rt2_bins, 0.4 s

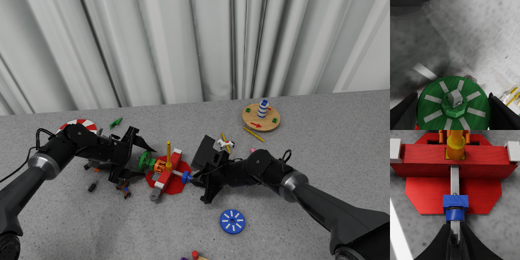R 381 -74 26, 33 60 -73, 89 -46 2, 8. L 449 62 37, 21 -61 -76, 73 -42 54, 60. Camera 2 -30 654, 66 -7 -75, -10 -99 0

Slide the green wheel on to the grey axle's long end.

0 128 128 128 128 129 128 255 130 131 128 127 128 130 208
